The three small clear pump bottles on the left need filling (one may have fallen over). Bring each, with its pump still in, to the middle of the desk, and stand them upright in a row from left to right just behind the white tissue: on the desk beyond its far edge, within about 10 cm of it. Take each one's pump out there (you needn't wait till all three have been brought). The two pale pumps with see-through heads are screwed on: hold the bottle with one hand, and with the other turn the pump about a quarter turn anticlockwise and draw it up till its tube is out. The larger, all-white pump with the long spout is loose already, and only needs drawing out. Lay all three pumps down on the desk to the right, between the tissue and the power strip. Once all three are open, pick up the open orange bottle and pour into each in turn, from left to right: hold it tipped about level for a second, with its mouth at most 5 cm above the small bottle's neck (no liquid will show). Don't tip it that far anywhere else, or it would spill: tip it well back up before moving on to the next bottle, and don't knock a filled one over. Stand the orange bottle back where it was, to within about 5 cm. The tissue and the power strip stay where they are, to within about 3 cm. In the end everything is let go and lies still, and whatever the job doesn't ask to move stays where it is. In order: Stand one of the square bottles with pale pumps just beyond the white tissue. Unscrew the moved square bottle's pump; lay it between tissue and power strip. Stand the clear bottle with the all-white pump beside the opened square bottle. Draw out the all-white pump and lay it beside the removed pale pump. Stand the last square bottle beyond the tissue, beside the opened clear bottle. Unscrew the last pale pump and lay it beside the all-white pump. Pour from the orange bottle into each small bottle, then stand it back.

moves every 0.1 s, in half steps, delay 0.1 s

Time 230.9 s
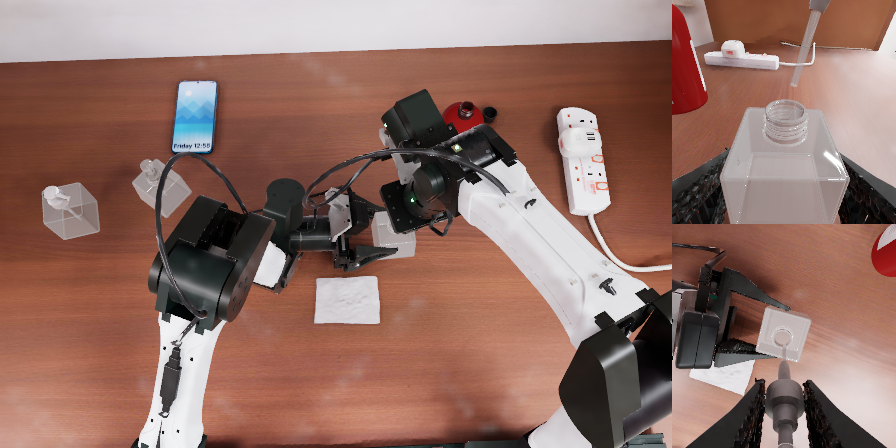C568 R528687331488596526594502535023 L525714335599513508508499400060

R585480489533506507490 L500508500
R595494493528508503490 L499502501499498501522
R593496494528506503490 L499496501499496501522
R592490496531504503490 L500486503499498501513
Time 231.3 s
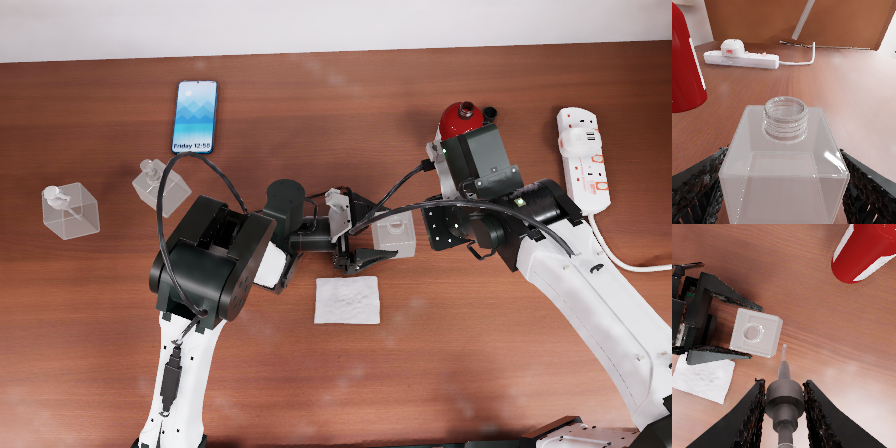C568 R541685329485589543596502530023 L525715335599513508508499400074

R591490494533502504490 L486458503
R585492492533502504490 L472434500
R579496492530500504490 L465406501511500497500
R569506496531500506490 L450390504517496494500
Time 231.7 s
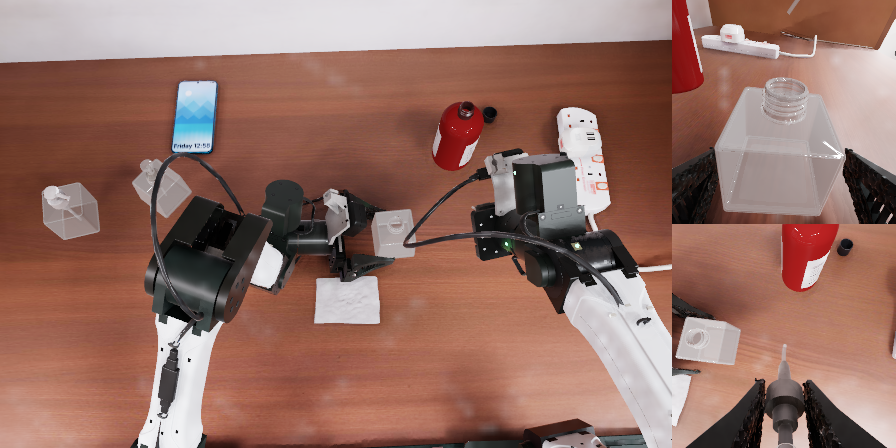C568 R557686330489580560598498521023 L523716334598517508510491401081

R564514504531498506490 L442388499517492494500
R552520501528498506490 L442402493514492494500
R540528509525496506490 L436412493511486497500
R528534514525496506490 L432418491510480499500
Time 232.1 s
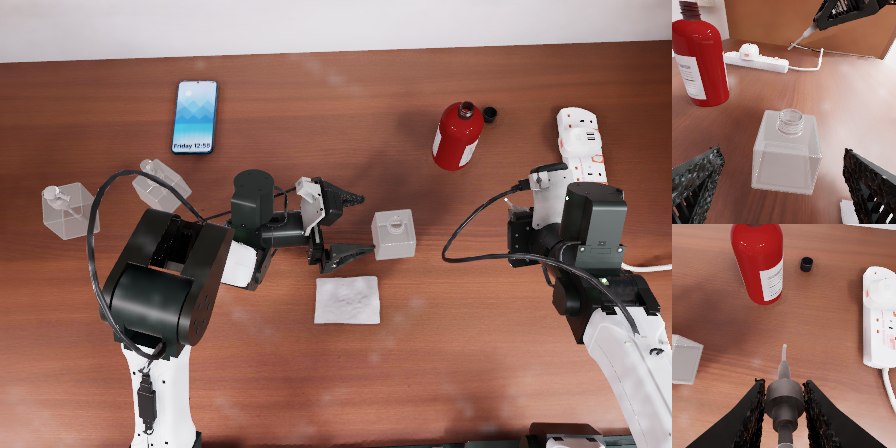C568 R570690333491568573599497514023 L513705335598516515516494402081

R527542518525498506490 L425420493510474499500
R516542507514498506490 L446432497513480499500
R513550507511498506490 L443438500508478500500
R516546521520500506490 L436438499506476500500
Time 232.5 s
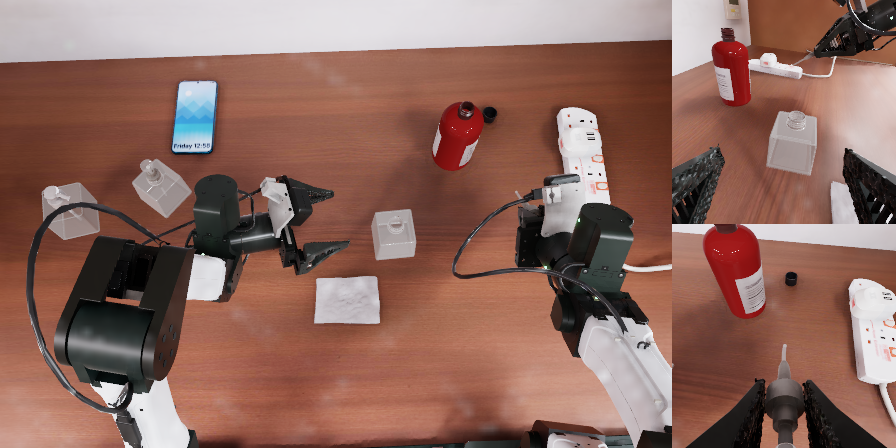C568 R575696337492556583599497511023 L503697334595516526527495404081

R521562524518504507490 L421430497506470500500
R514560509508502508490 L439434499508476500500
R513554507510504510490 L439440496506476500500
R514542514517504509490 L435442494503474500500
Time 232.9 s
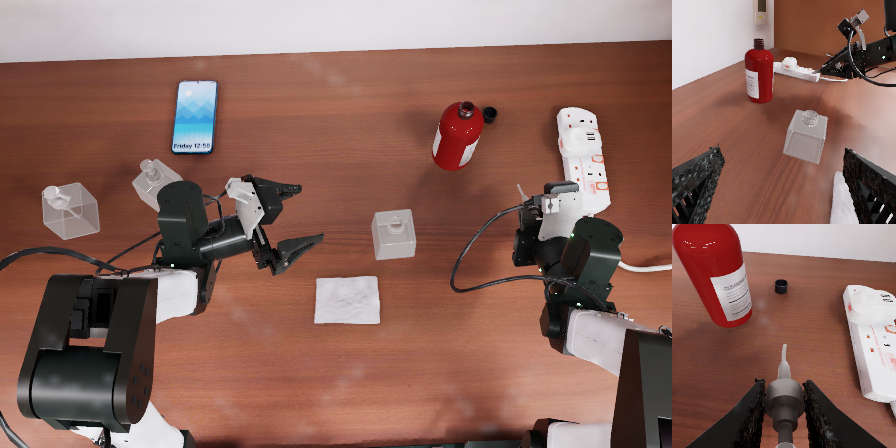C568 R578704343494544589600496508023 L492691334591517539540496408081

R516554516516506510490 L421436494506468500500
R513550504507504510490 L439440496508476500500
R510542501501502507490 L439444493506476500500
R508530506 L432448491503474500500
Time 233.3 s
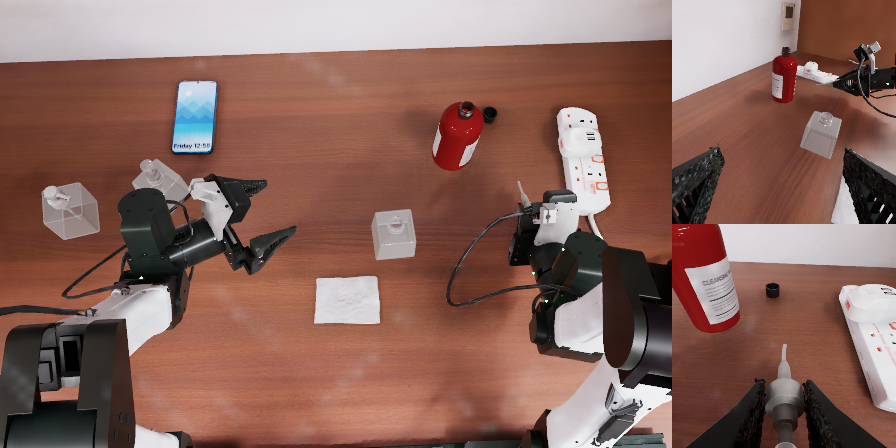C568 R580712346496535593600498505023 L480685333584518551553496415081

R510530510 L421440491504470501500
R510518513 L439444493507476501500
R508508517506498503490 L441450491507476501500
R506508517506498503490 L432456489504474501500
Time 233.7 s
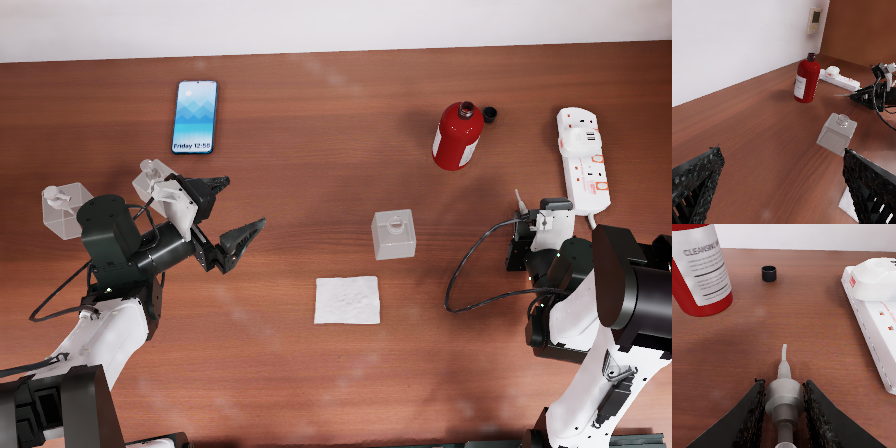C568 R581718346497537593600499504023 L469680333576519562564495424081

R504516513 L418456489504468501500
R503514508 L442460490508478503500
R503514503 L442470490506478503505
R503512500 L434482487503474503505
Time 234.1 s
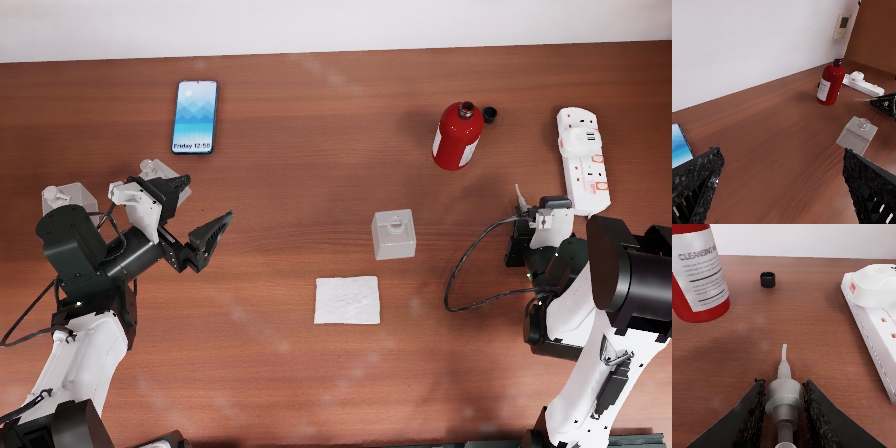C568 R581719348497533594600499504023 L457676333566520573575494434082

R501512499 L417480487504470504500
R503512497 L442480487507478504500
R504510499496498504519 L442488487506478506500
R503510497496498504519 L435496486507476507500
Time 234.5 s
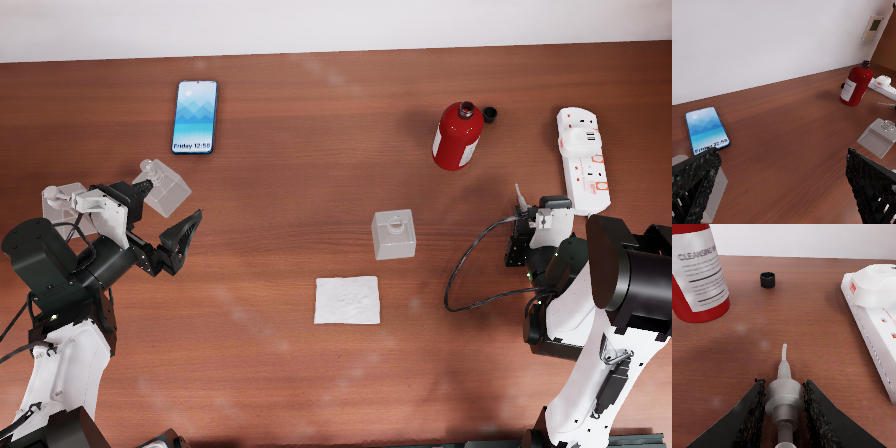C568 R581719348497533594600499504026 L445676332555521581583492445085

R503506500497498503512 L421498486507472507500
R503498503 L441498489507478507500
R503484500 L439502490504478507500
R503472497 L431510490501476504500
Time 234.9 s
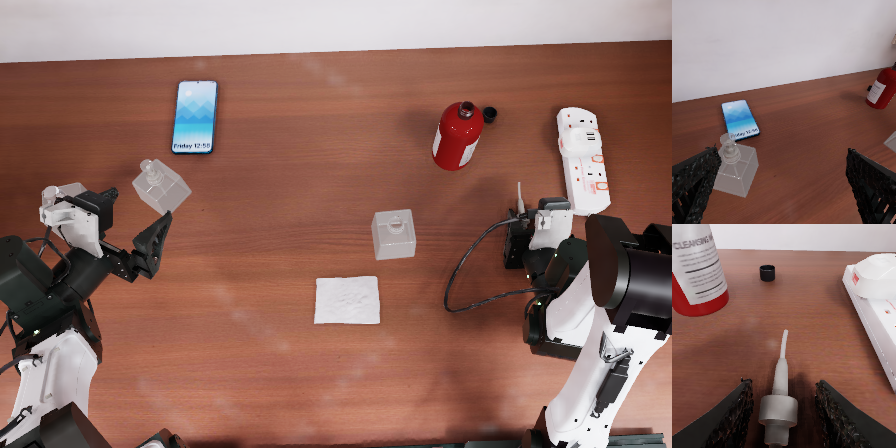C568 R581721347497536593600500504041 L433677330543521588590494457085

R504452499 L418512489501472507500
R506442503510498501500 L438508489503478506500
R504434499510498501500 L436504490503478506500
R503432492506498500500 L429508489503474506500
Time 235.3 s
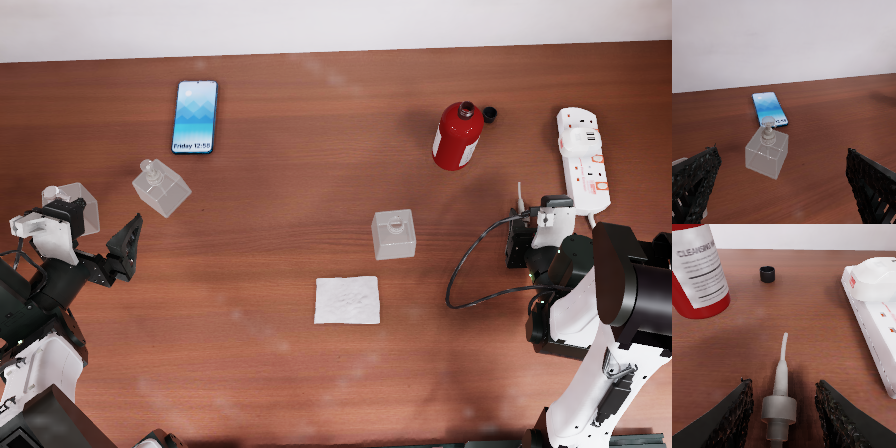C568 R581718347497538593600500503041 L421680329531522593595495470085

R503416492508496500500 L418510489500470506500
R504420496511496500500 L436506490499476504500
R504418493511496500500 L436508493501476504500
R501414484506496500500 L431508496504472507500
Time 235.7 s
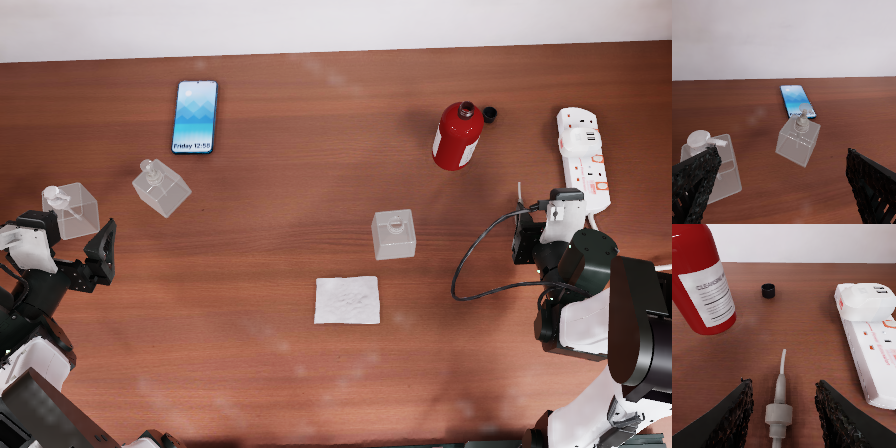C568 R581710345497538593600501503041 L410685328518524595598495483085

R501394484508496500500 L421518494501466504500
R501406493514496497500 L446514494499474501500
R503436503514496497500 L458530494499472499500
R503468506508496500500 L460544497500468500500
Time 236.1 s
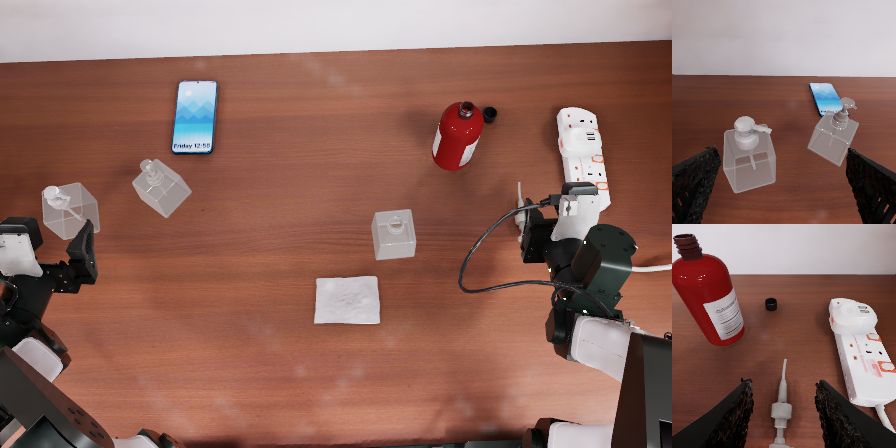C568 R581699342497538593600501503041 L400688328504524597600499496085

R503476506507496499500 L462560496497464497500
R503474506507496499500 L473562496496466493500
R503474506507498499500 L483548500497472494500
R503474506507498499500 L493538501499478496500
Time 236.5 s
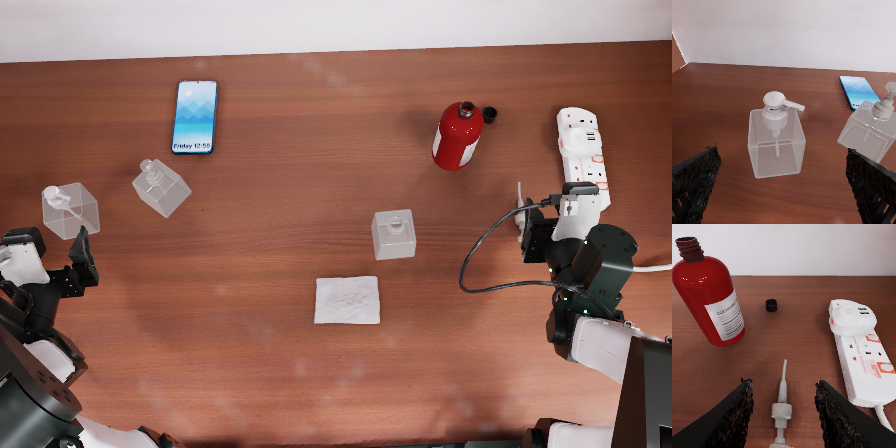C568 R581699342496538593600501503041 L394698327489524596599501512085

R503474506507498499500 L496528501500480497500
R503474506507496499500 L496520501500484497500
R503474506507496499500 L497514503500486497500
R503474506507498499500 L499508501501488499500
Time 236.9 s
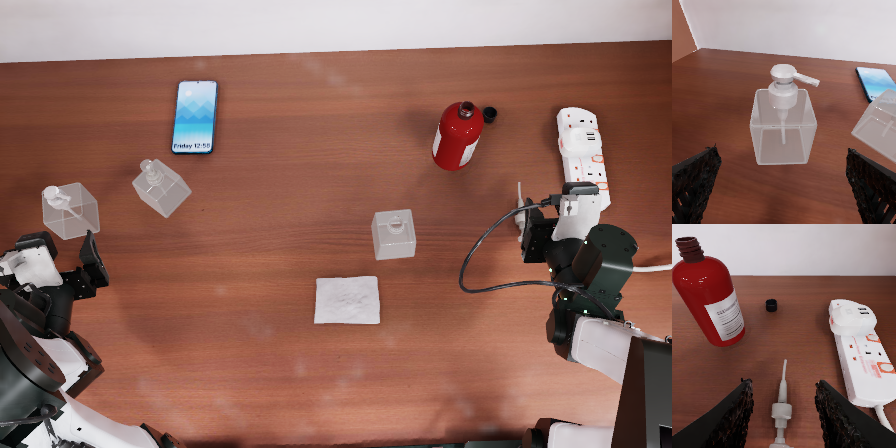C568 R581699342496538593600501503041 L393705328481526595598500520085

R503474506507498499500 L500506503503490500500
R503474506507498499500 L501506501501490499500
R503474506507496499500 L501508501501490499500
R503474506507498499500 L501500501503492500500
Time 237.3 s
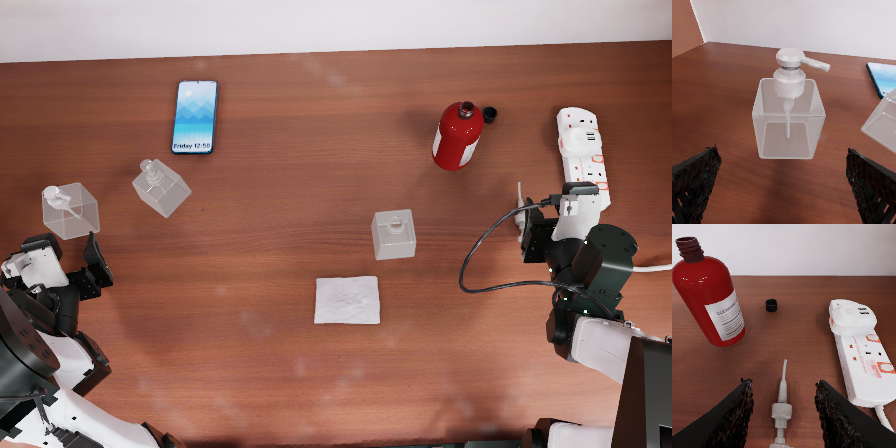C568 R581699342496538593600501503041 L393709328477527593597501524085

R504474507507498499500 L501496501503494500500
R503474506507498499500 L501488501
R503474506507498499500 L504484501
R504474507507498499500 L506484503
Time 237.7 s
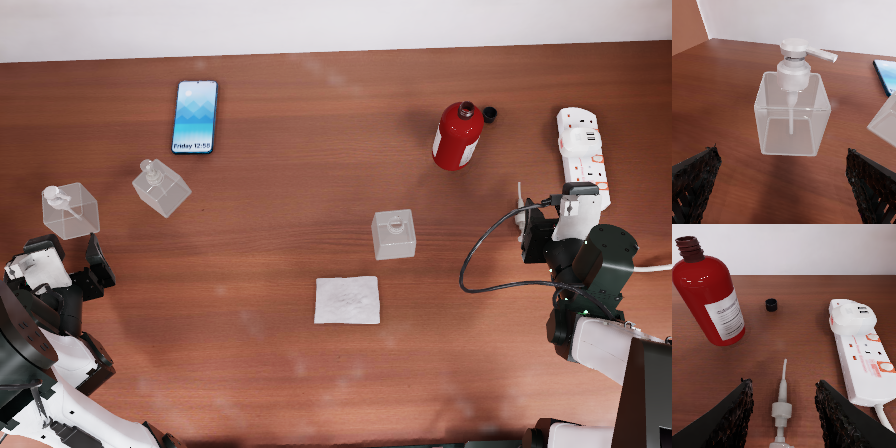C568 R581699342496538592600501503041 L393710328474527593596501527085

R503476508507498499500 L506484503
R503476508507498499500 L506484503
R503476508507498499500 L506484503
R503476508507498499500 L506484503
R503476508507498499500 L506484503
R503476508507498499500 L506484503
R503476506507498499500 L503484503
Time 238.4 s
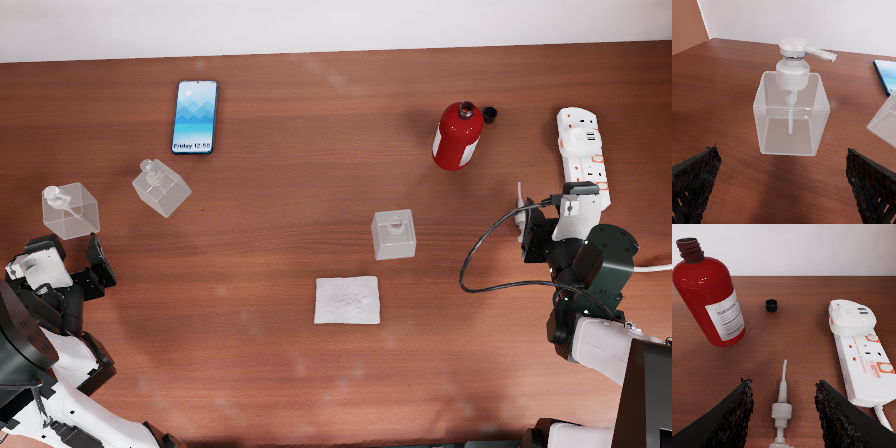C568 R581698342496537593600501503041 L393710328474527593596501527085

R501482504506498500500 L501484501
R500492503 L501484501
R499496501 L501484501
R500496503 L501484501
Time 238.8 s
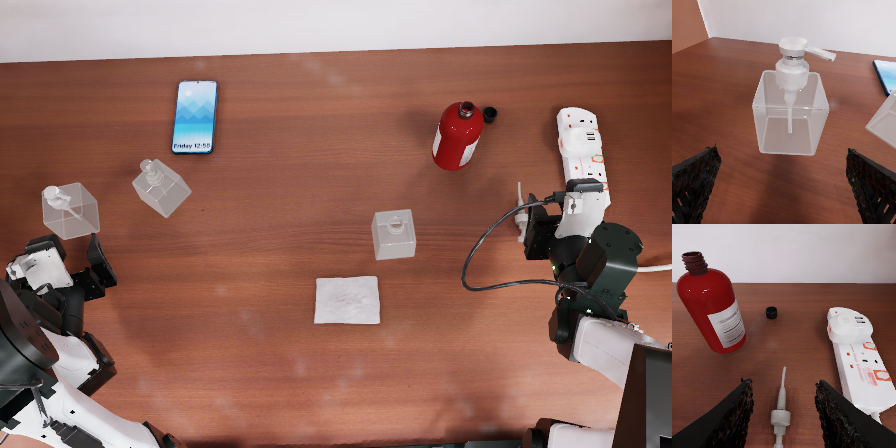C568 R582696343496535593600501504041 L393710328474527593596500527085

R501496501 L500484503
L500484503
L500484503
L500484503
L500484503
L500486503
L500486503
L500486503
L499486501
L500486500
L494498528503502503500
L489512554503504503500
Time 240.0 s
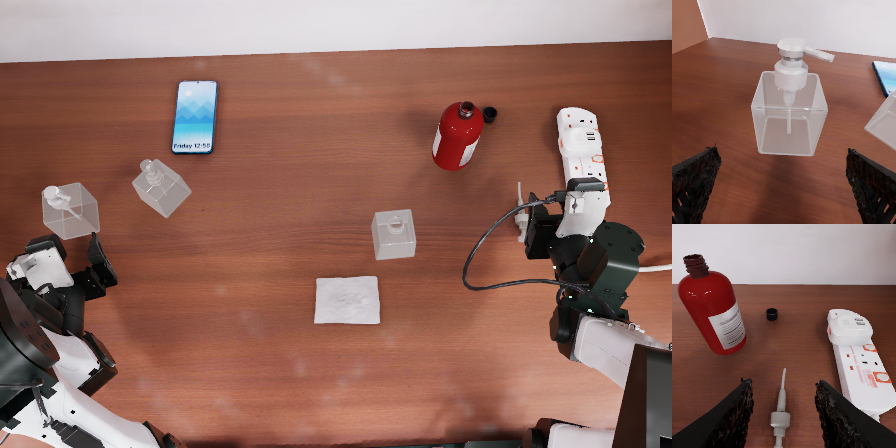C568 R582696343495535594600501504041 L393710328474527593596500527085

L486512554
L480516554
L477512559
L477510562
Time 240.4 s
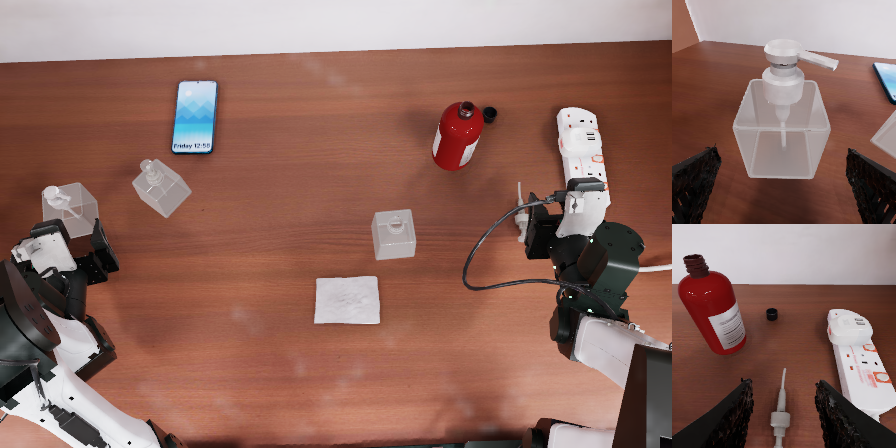C568 R582696343495535594600501504041 L392712337476526594597501525085

L482512552
L484508533
L487506518
L490506507499498499493
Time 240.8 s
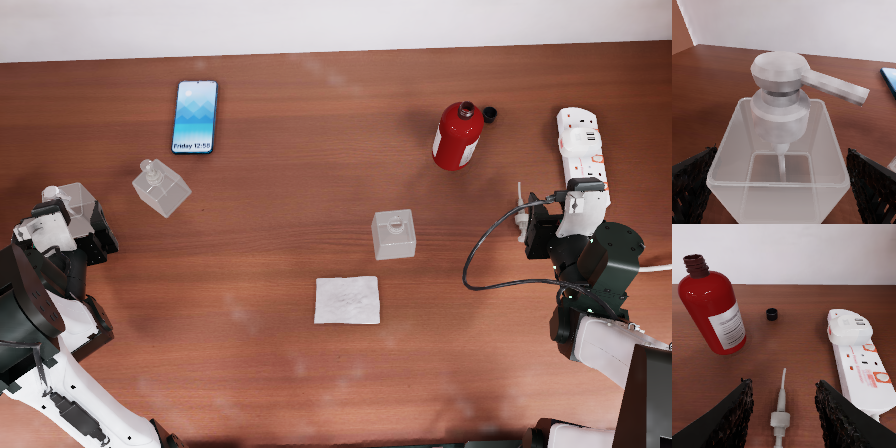C568 R582696343495535594600501504041 L390713344476525594597501525085

L493506507499500499493
L493504507500500497486
L493504507501500499486
L493504507500500500486
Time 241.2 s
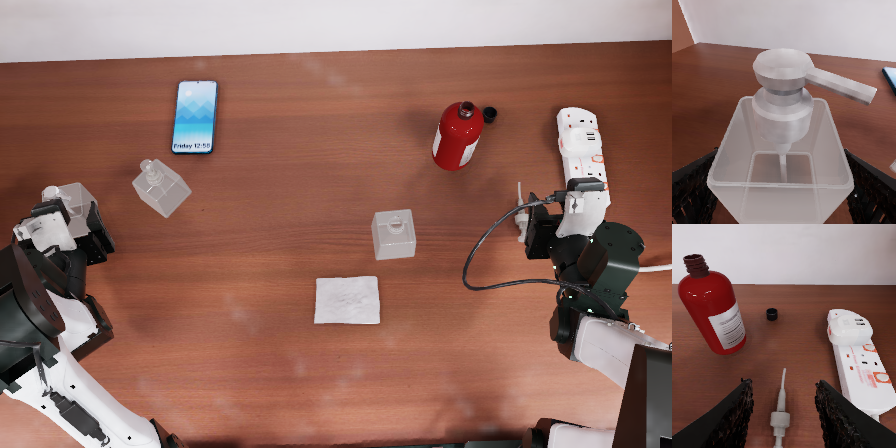C568 R582696343495535594600501504041 L390713344476526594597501525071

L493504507500500500486
L493500507500500500486
L493500507500500500486
L493500507500500500493
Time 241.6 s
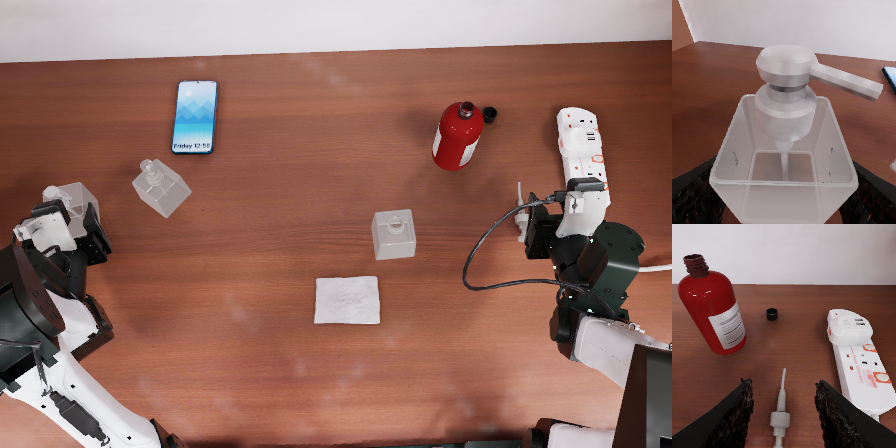C568 R582696343495535594600501504041 L390714344476526593597500525063

L493500507500500500493
L500484483500514500493
L509468458500526500490
L516462451501532501490
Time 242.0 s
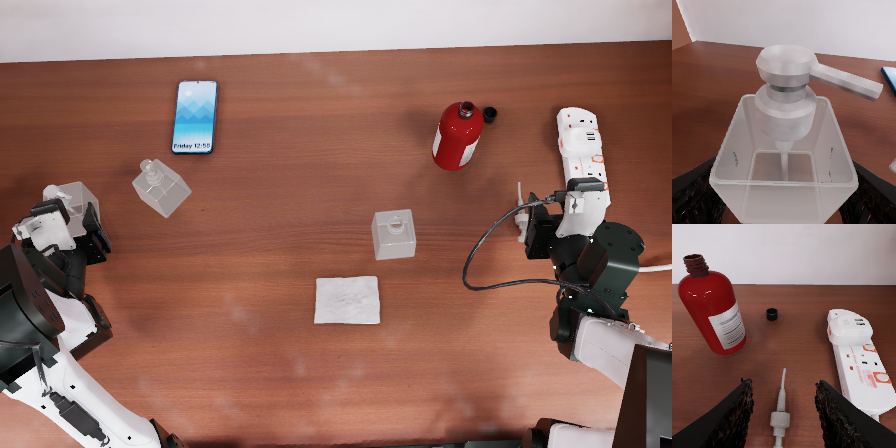C568 R582696343495535594600501504041 L390713343478527594597499523062

L537450446504540504490
L558442448507550507490
L552446462508544508490
L566450473511544511490
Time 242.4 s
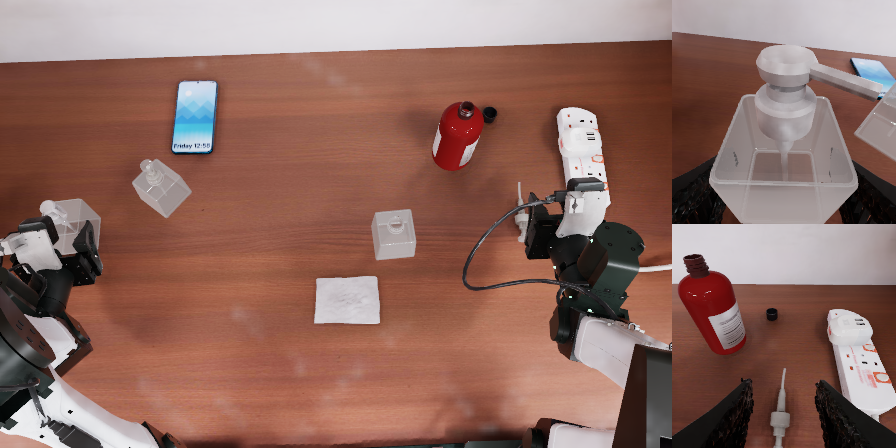C568 R582696343495535594600501504041 L393709335494530595600495508062

L586464479508546508490
L586470479507542507490
L589470487510540510490
L598476493510540510490
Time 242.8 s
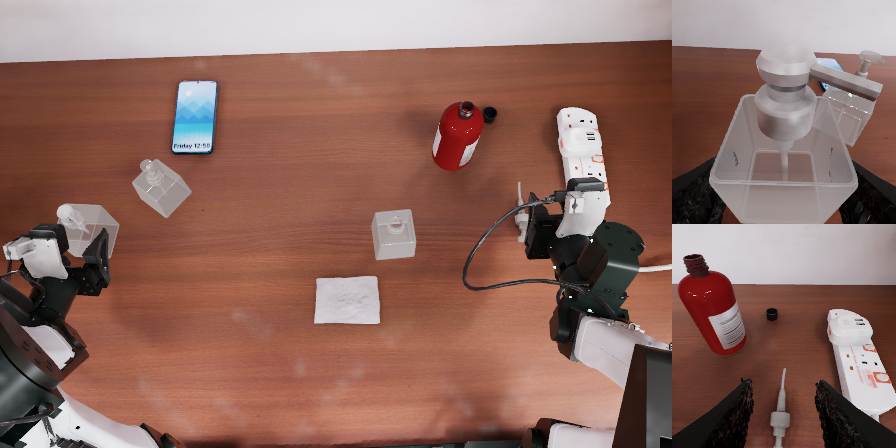C568 R582696343495535594600501504041 L403706332511528595599495490062

L609484496507540507490
L585484494506532506490
L582484494506530506490
L585484494508532506490
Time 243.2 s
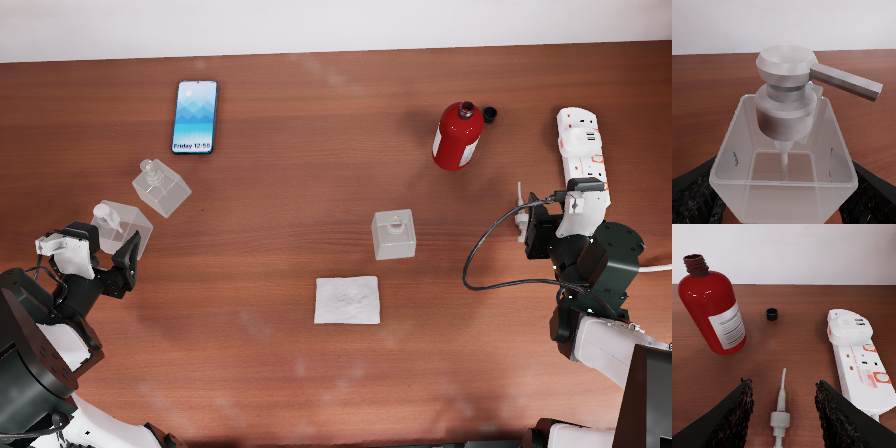C568 R582696343495535594600501504041 L416705332526527593596496474062

L600486493507536504490
L581486493507530504490
L581484493508530506490
L585486492507532504490
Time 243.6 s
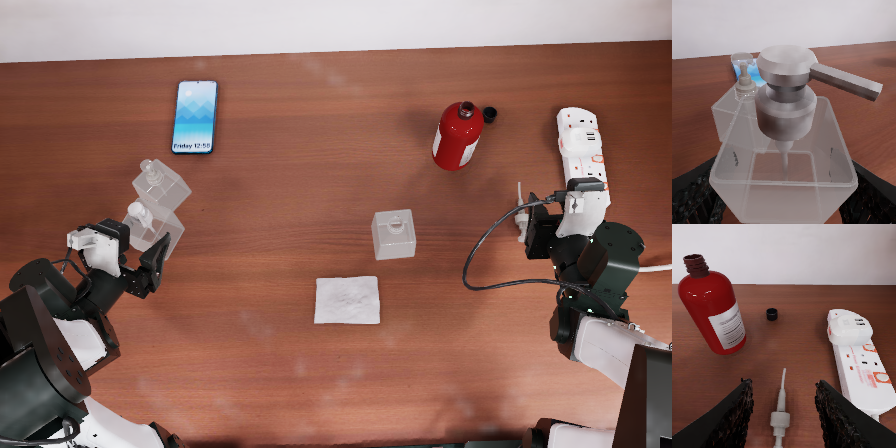C568 R582696343495535594600501504041 L429705333539527588592496460062

L598486490506536503490
L576486492507528504490
L576484492508528503490
L583488490508530503490
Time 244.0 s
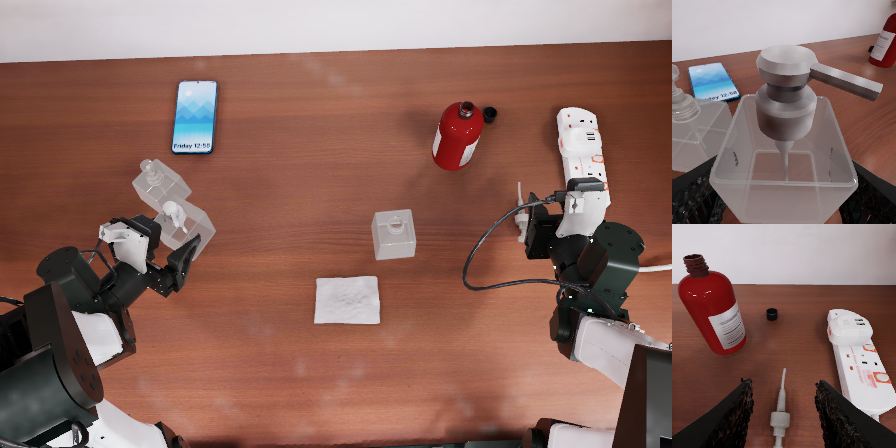C568 R582696343495535594600501504041 L442705333551527581585496447062

L595488490508534503490
L574488489507528501490
L574490489507528501490
L579490492507530501490
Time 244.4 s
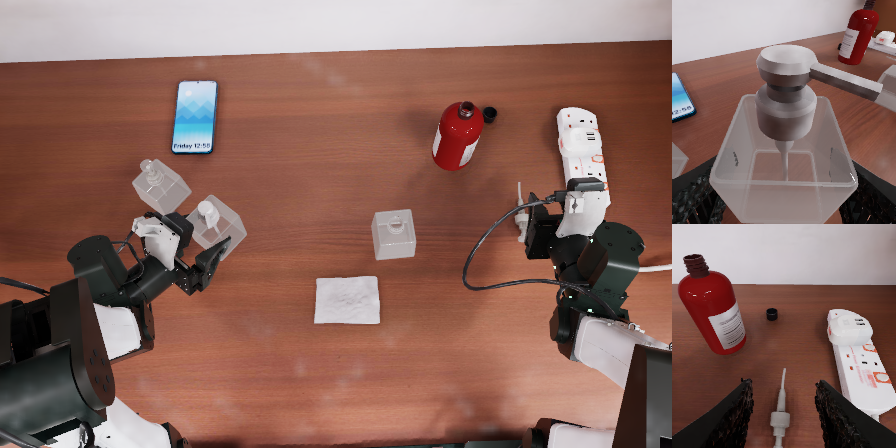C568 R582696343495535594600501504041 L454705333562527573577497436062

L593490492507534501490
L569492496507526501490
L566492499506526500490
L572494501506528500490
